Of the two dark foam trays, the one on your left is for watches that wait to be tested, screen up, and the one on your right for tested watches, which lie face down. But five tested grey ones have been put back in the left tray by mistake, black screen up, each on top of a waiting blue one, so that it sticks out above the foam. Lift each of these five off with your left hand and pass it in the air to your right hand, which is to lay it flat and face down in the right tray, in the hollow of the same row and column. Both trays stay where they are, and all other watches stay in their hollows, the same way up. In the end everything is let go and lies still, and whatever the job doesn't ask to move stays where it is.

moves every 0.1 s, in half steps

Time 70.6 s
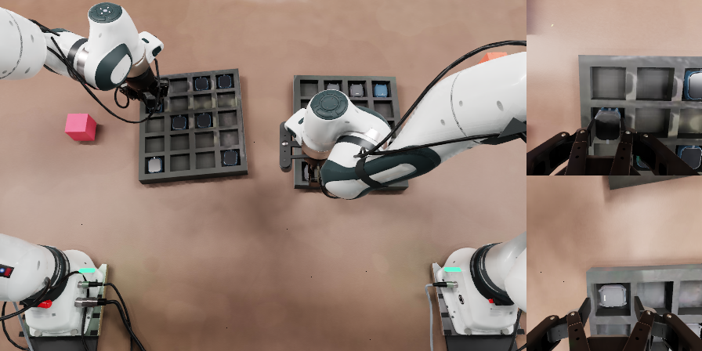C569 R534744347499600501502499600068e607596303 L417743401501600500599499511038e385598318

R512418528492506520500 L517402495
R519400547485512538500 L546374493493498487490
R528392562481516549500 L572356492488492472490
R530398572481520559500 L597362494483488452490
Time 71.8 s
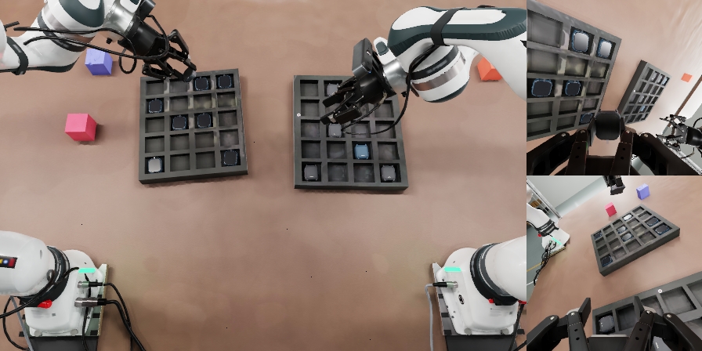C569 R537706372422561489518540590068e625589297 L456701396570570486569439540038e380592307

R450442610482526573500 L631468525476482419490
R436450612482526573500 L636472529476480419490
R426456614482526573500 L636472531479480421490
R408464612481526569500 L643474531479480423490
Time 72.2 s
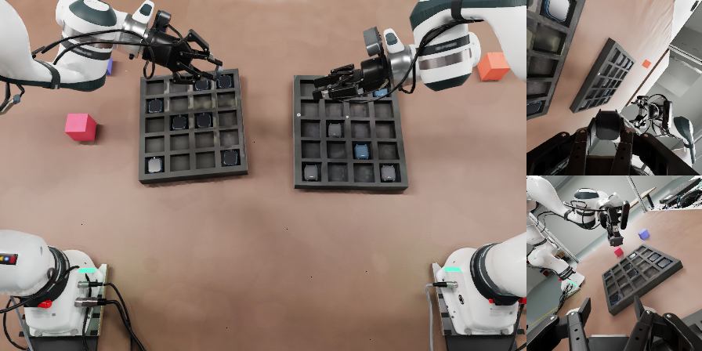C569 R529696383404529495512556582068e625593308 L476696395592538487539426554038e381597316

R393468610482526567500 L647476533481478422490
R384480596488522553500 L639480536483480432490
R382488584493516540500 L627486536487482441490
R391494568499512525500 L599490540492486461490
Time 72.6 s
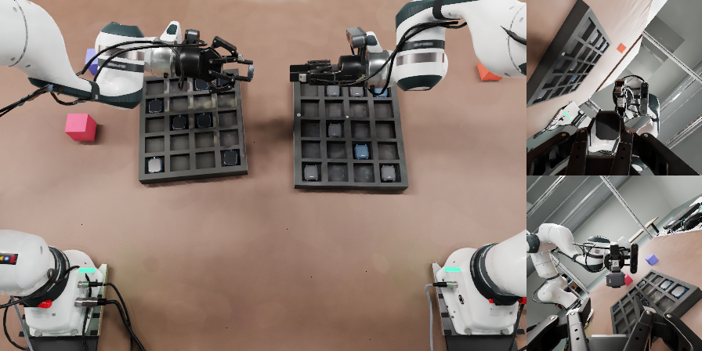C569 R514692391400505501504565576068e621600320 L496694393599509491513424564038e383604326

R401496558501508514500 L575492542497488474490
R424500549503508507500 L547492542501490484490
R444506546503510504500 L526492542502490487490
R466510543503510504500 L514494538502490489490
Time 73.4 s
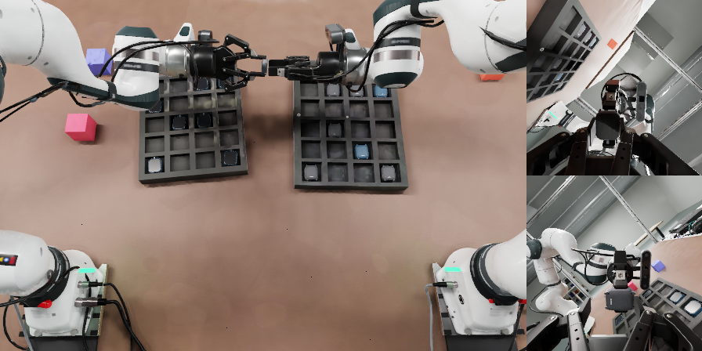C569 R502690394400501501502565576068e617604324 L503693397600501494505424565038e385609331

R489514539500510502500 L508504519501494494490
R490514532502508502500 L504504511
R492512522 L501500506
R494508511 L498496502
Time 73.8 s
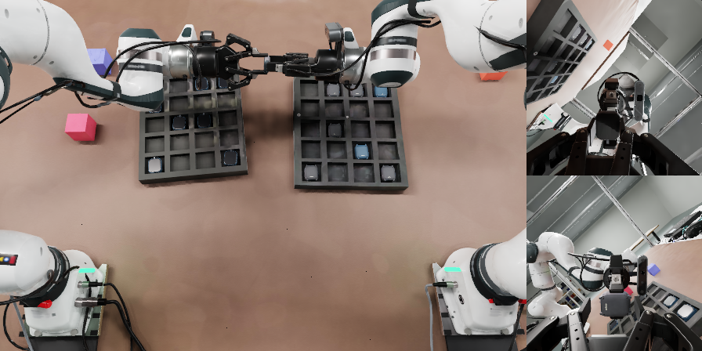C569 R501692398400500505504565576068e616606326 L504694399600499496502424565038e385611333

R496500503 L496494499
R500496498 L497496496
R501494496 L497498494
R503494495 L497500494
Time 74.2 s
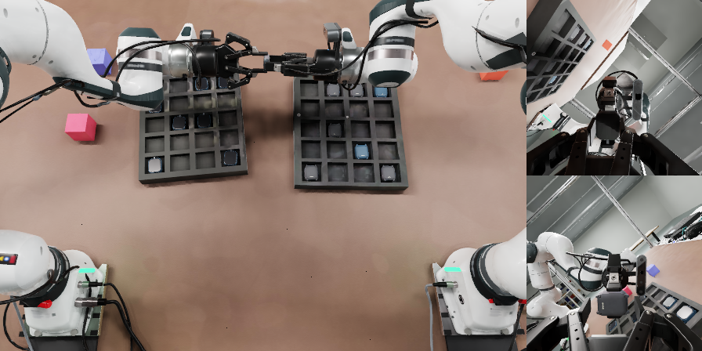C569 R501693399400500505504564576068e616607327 L504693399600498496501424565038e384611333

R504496497 L497500494
R504496497 L497500494
R504496497 L497500494
R504496497 L497500494
R504496497 L497498494
R503496495 L499498494
R503498495 L499498494
R503500495 L499500494
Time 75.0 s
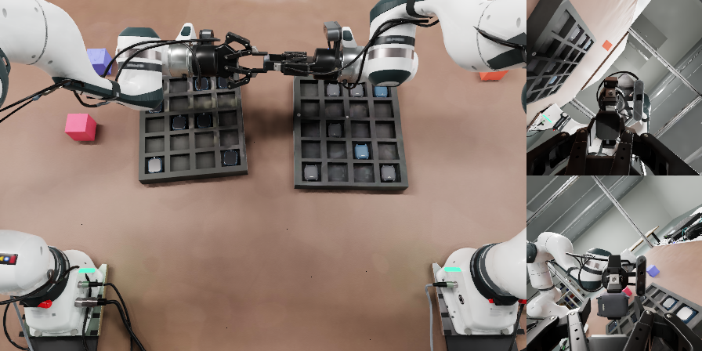C569 R501692399400500505504564577068e616606327 L503693399600499496502424565038e384610333

R505502495 L499500494
R505502493
R503502495
R503500495
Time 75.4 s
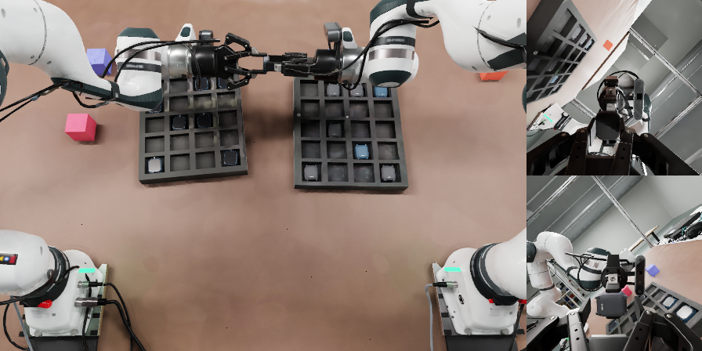C569 R501692398400500505504564577068e616606327 L503693398600499496502424564038e384610332

hold
hold
hold
hold
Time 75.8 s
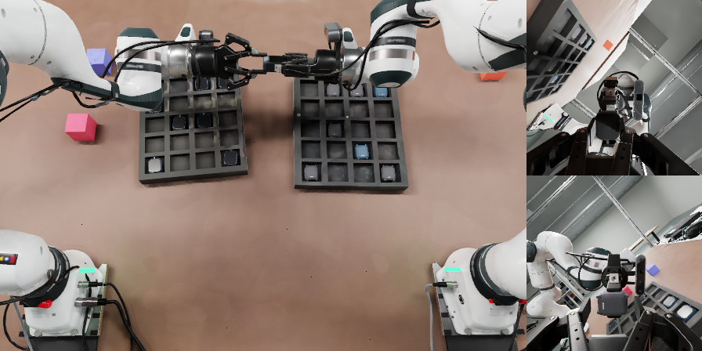C569 R501692398400500505504564577068e616606326 L503693398600499496502424565038e384610332

R501500504498500500460
R499502504498500500460
R499502504498500500460
R499502504498500502460
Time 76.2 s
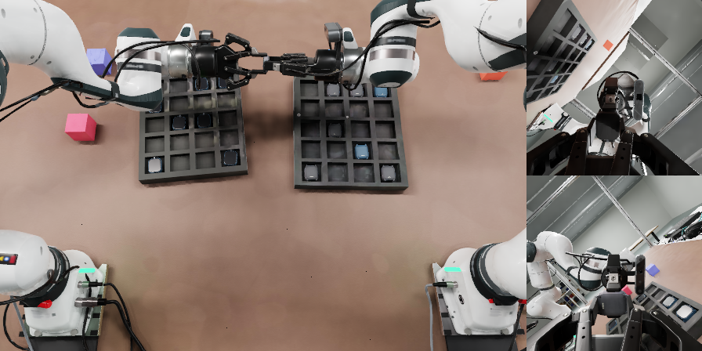C569 R501692398400501505504564577045e616606326 L503693398600499496502424565038e384610332

R498502502498500502460
R498502502498500502460
R498502502498500502460
hold
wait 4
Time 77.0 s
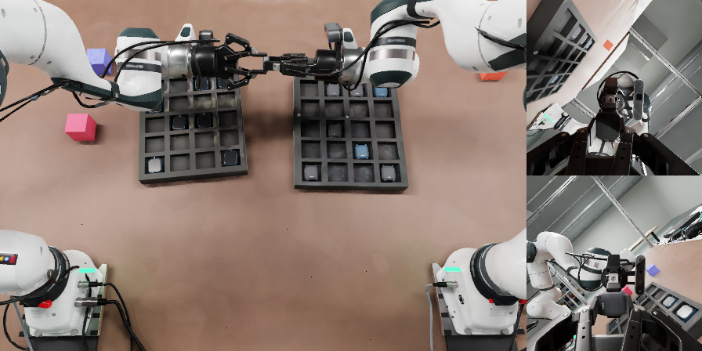C569 R501692398400500506504564576045e616606326 L503693398600499496502424565038e384610332

hold
hold
hold
hold
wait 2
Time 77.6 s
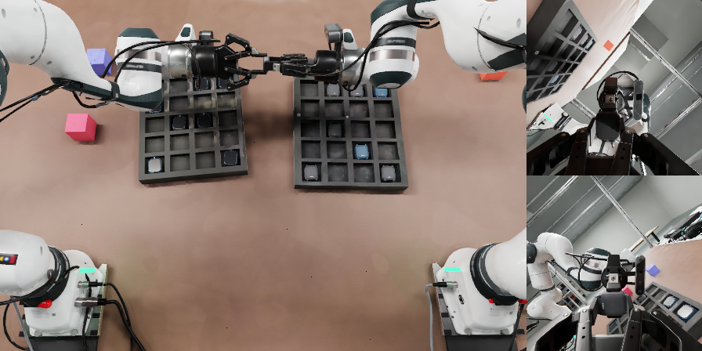C569 R501692398400500506504565576045e616606327 L503693398600500496502424565038e384610332

L500500502502502500519
L500500502502502500519
L498498502502502500519
L498500502502502500515
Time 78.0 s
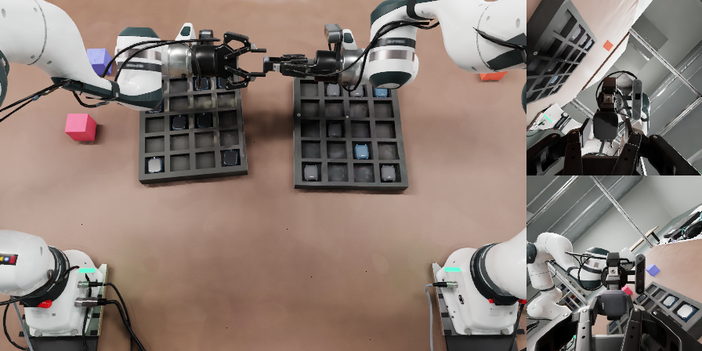C569 R501693398400500506504565576045e616606327 L503693399600500496502424565056e384610332

R513498502 L484502499
R529498501 L469504496
R555506498505494485490 L434504496
R574514492511488471490 L403504494
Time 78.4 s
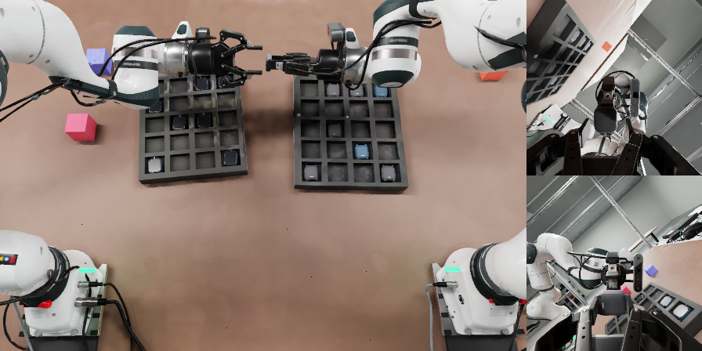C569 R504694400400501505505564577045e617606327 L500693401600499496501424564057e383610332

R589524485517480450490 L362502492
R594528482520476435490 L333500488
R586530481522474426490 L338498483
R578532481526474424490 L353498480
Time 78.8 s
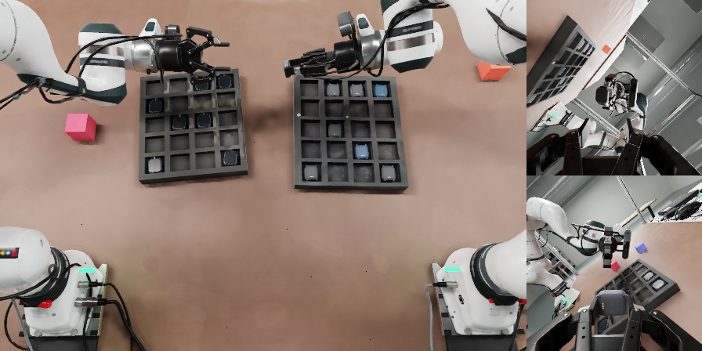C569 R516700399404529494511555583045e619602323 L478694404600498496501423564057e376607331

R564540484528474421490 L395498475
R554548485528474421490 L428498473
R547552491528474423490 L462498471
R544552498530474425490 L482500471
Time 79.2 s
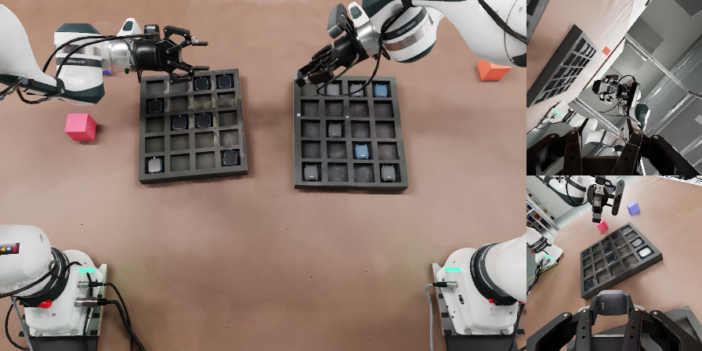C569 R524709397424564486516539590045e617599317 L467693404600498497501423564057e372606329

R543554502530474425490 L490500471
R542554506531474427490 L491500473
R536556509531474427490 L491500475
R533560514531474429490 L491500475
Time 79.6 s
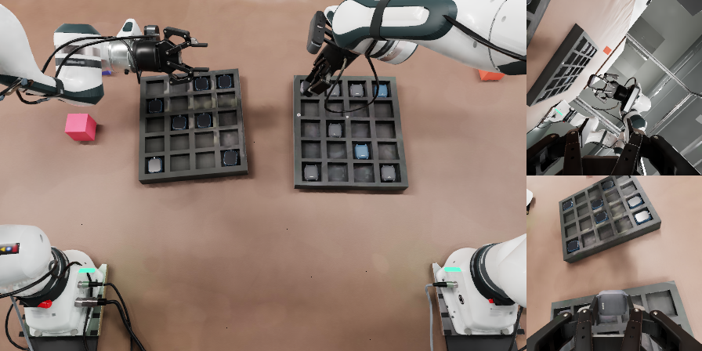C569 R530718395456589487514522597045e612600315 L467693403600499496502423564057e372605329

R528572519531474431490 L492498479
R523580522531472431490 L493498485
R517586525527476442490 L495496493
R511586524523480451490
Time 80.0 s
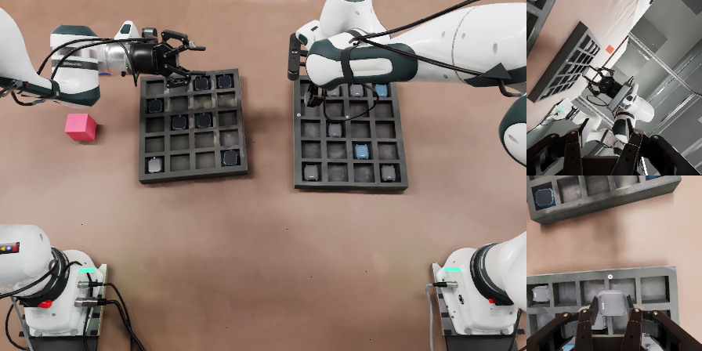C569 R534731394489599494506506600045e603604316 L466693400600500495503423564057e372604327

R509570525515486471490
R509554527511492484490 L503500504
R508524529509496492490 L503502504
R508502529509498494490 L503504504
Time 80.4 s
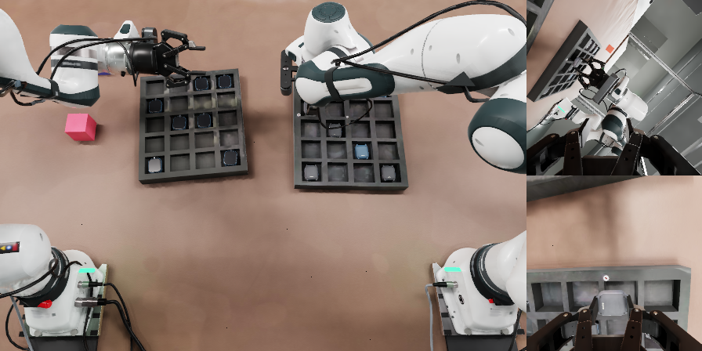C569 R534741394498600496503504600045e597609319 L466693400600500495503424564057e371604327

R505490524509498496490 L503504504
R502486520509496496490 L501504504
R503486516509496496490 L501504504
R503488516507496497490 L501504504
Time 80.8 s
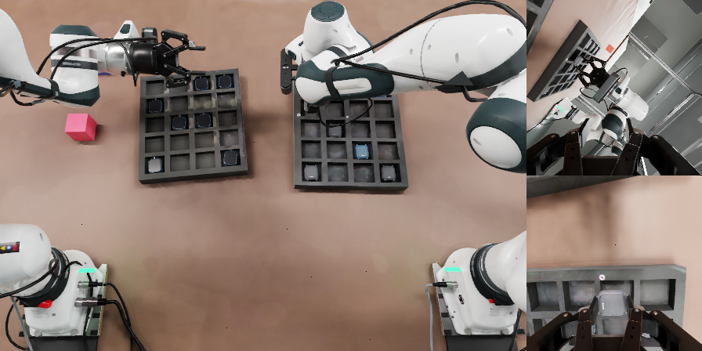C569 R535741396499600498502502600045e597610319 L466693400600500495503424564057e371604327

R502490510506498499490 L501504504
R501492506 L501504504
R502494502 L501504504
R502494500 L501504504
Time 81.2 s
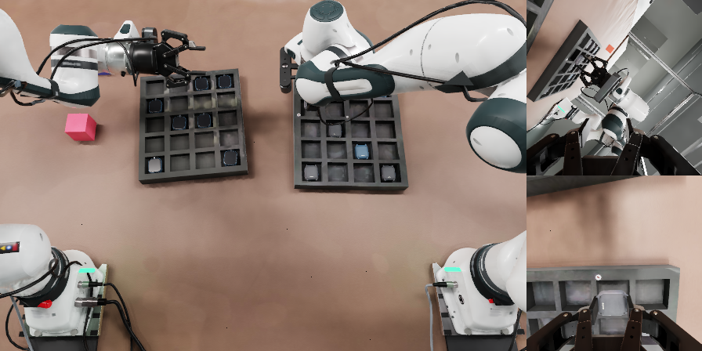C569 R534740398500600500502500600045e597610319 L466693400600500495503424564057e371604327

R504496497 L501504504
R504496497 L501504504
R503496495 L501504504
R503496495 L501502504
R503498495 L501502504
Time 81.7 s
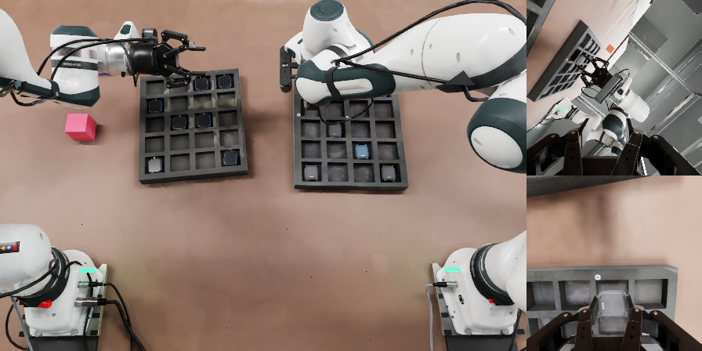C569 R534739398499600500502500600045e597609319 L466693400600499495503424565057e371604327

R503500495 L501500504
R505502493 L501500504
R505502493
R503500495
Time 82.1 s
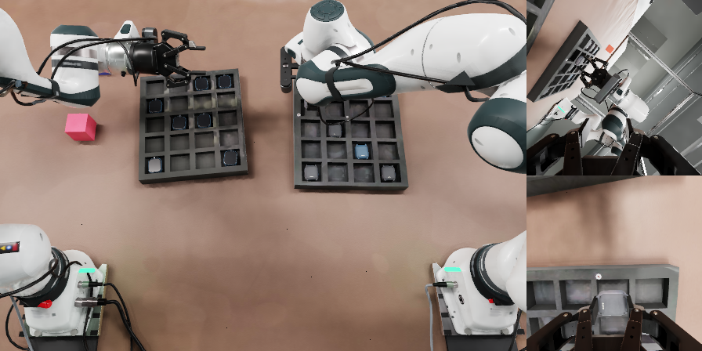C569 R535740398500600500502500600045e597609319 L466693400600499495503424565057e371604327

hold
hold
hold
hold
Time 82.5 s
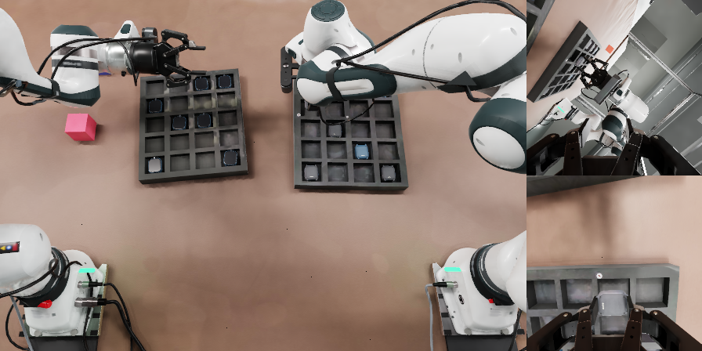C569 R535739397500600500502500600045e598609319 L466693400600499495503424565057e371604327

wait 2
R500512502
R502524502
R501534504
R499542506
R498540509
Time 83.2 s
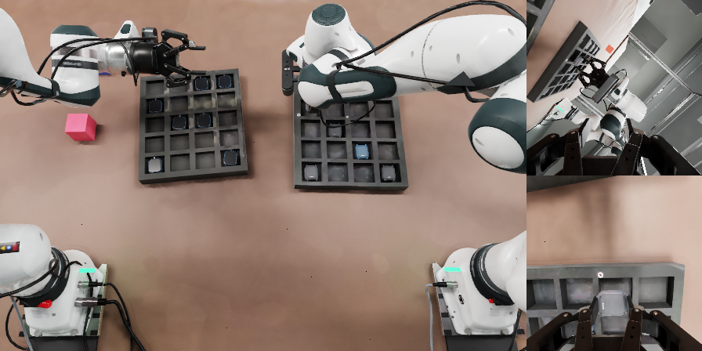C569 R536742397500600500502500600045e597609319 L466693400600499495503424565057e371604327

R496536509
R494528511
R494520511
R492516512
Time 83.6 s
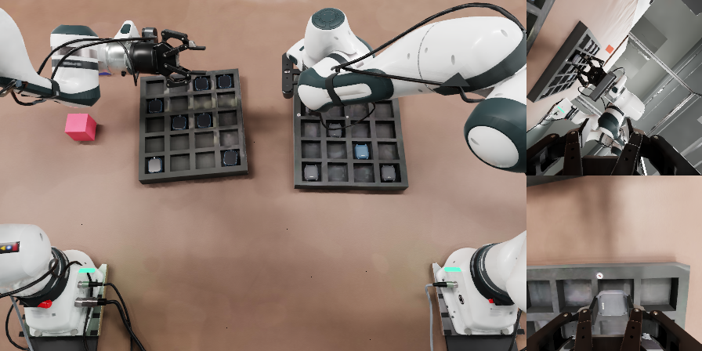C569 R536744396500600500502500600045e597610320 L466693400600499495503424565057e371604327

R492514512
R492514512
R494514509
R494512509
R494506509
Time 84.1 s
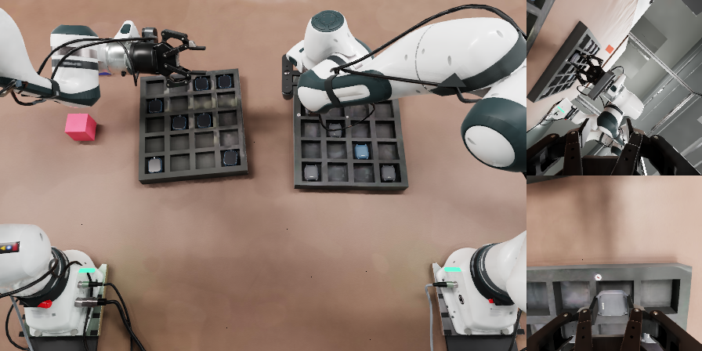C569 R536746397500600500502500600045e596611320 L466693400600499495503424564057e371604327

R494502509
R495498507
R498496502
hold
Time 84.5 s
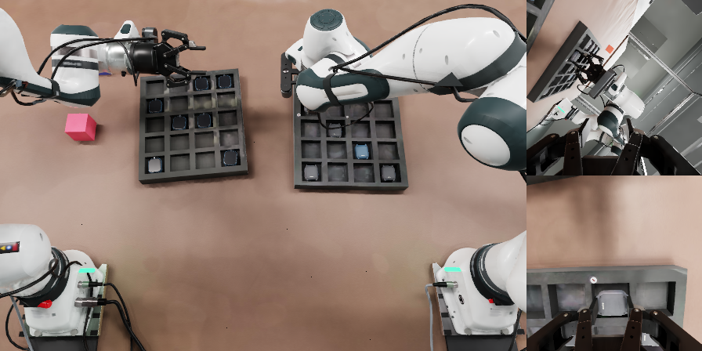C569 R535746399500600501502499600045e596612321 L466693400600499495503424564057e371604327

R501498494
R501498494
R501498494
R501498496
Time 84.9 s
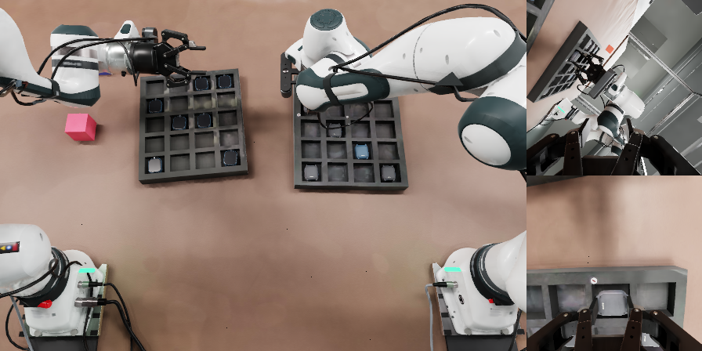C569 R535746398499600500502500600045e596612321 L466693400600499495503424564057e371604327

R503498495
R503498495
R504498497
hold
hold
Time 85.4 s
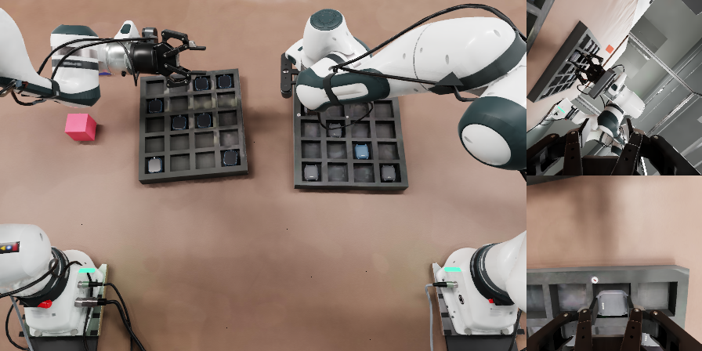C569 R535746398500600500502500600045e596612321 L466693400600499495503424564057e371604327

R500498498500500500523
R500496498500498500523
R500496498500498500523
R500496498500500500516
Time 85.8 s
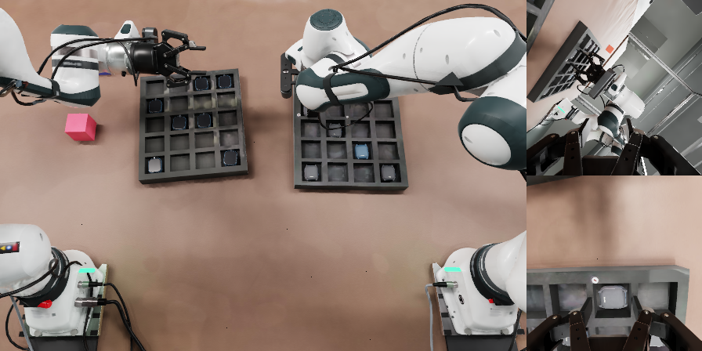C569 R535746398500600500502500600066e596612321 L466693400600499495503424564057e371604327

R502482500
R502468500
R502436500
R502410500
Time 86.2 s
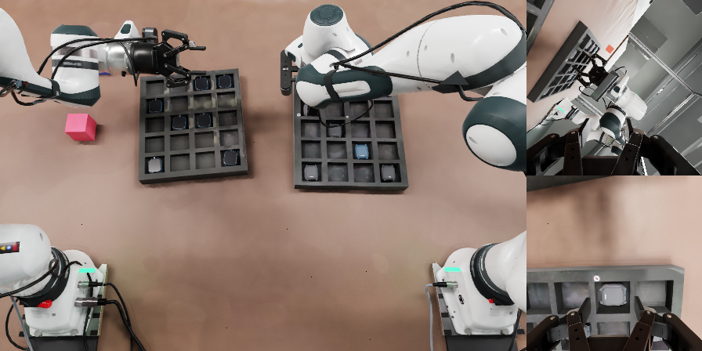C569 R535741398500600499502501600068e597610320 L466693400600499495503424564057e371604327

R502376500
R504354499
R506358499
R508372498
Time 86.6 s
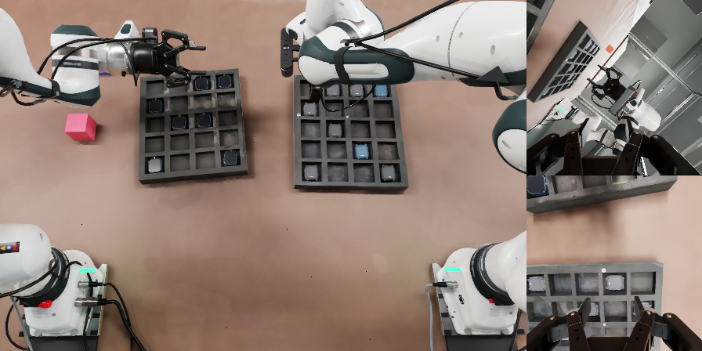C569 R534721398499600499502501600068e603603314 L466693400600499495503424564057e371604327

R508410500
R509442502
R507476505
R505496505
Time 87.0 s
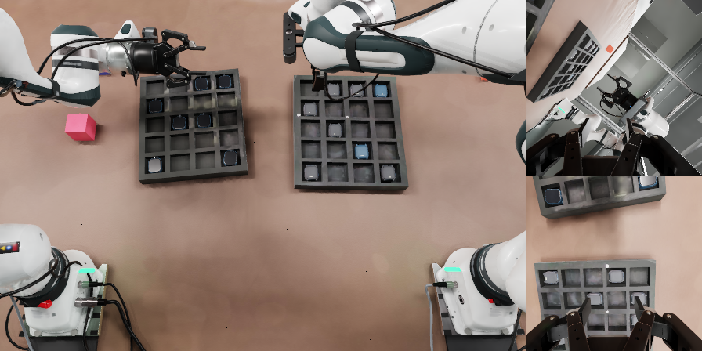C569 R535710397498600499502501600068e606599311 L466693400600499495503424564057e371604327

R503506506
R503506506
R501506506
R501506504
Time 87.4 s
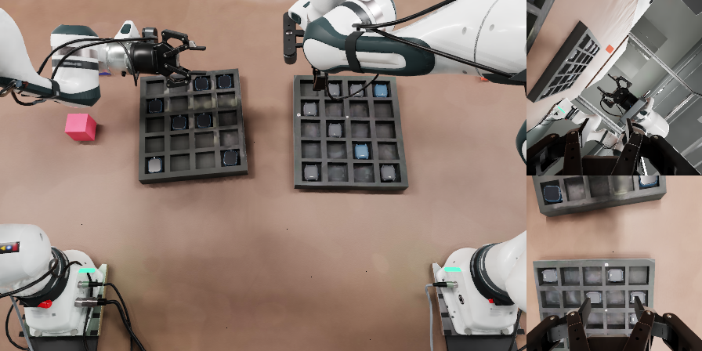C569 R535710397499600499501501600068e606599311 L466693400600499495503424564057e371604327

R499506504
R498506502
R498504502
R496502503
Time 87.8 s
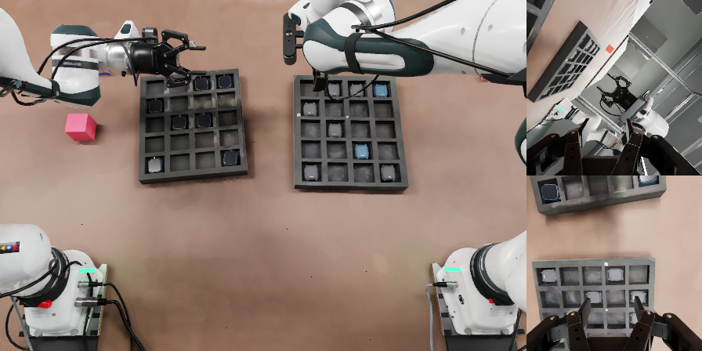C569 R535711397500600499502501600068e606600311 L466693400600499495503424564057e371604327

R497500505
R497500505
R497500505
R496500503
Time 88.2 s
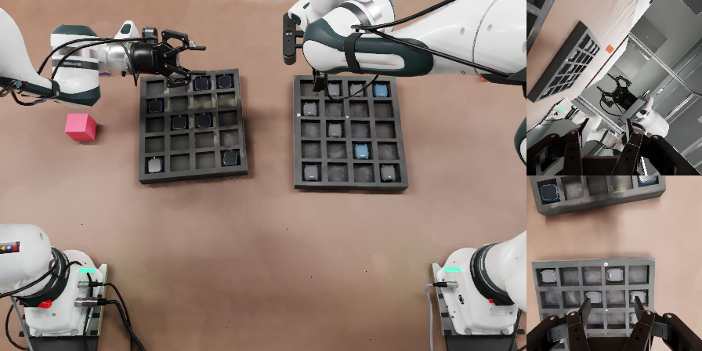C569 R535711398500600499502501600068e606600311 L466693400600499495503424564057e371604327

hold
hold
hold
hold
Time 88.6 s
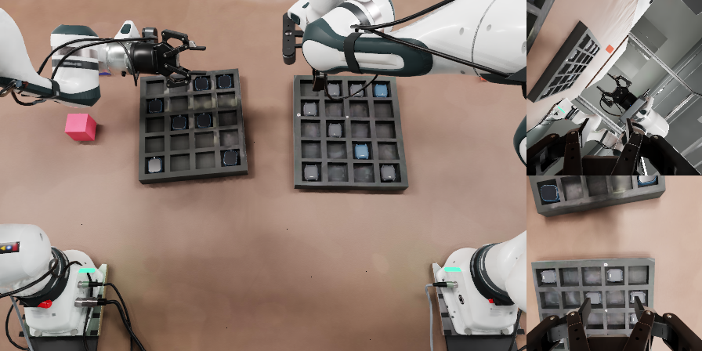C569 R535711398500600500502500600068e606600311 L466693400600499495503424564057e371604327

hold
hold
hold
hold
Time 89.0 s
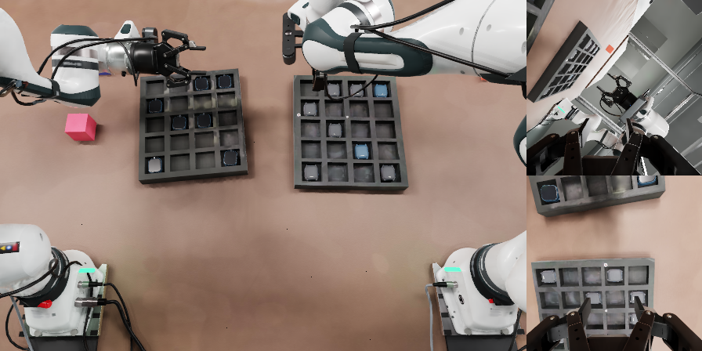C569 R535711398500600500502500600068e606600311 L466693400600499495503424564057e371604327

done
